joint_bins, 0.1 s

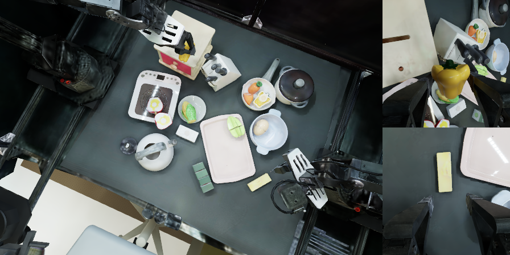R joints 3 -31 62 22 42 -62, -64 -255 88, -27 29 -92, 62 78 6, 43. L joints 24 -21 38 7 35 -62, 149 139 195, 29 -54 -79, -24 -84 48, 44. Camera -120 8 721, 14 6 -99, 40 -92 0

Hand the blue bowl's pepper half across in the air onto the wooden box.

129 133 129 130 124 127 161 134 133 122 126 140 127 157
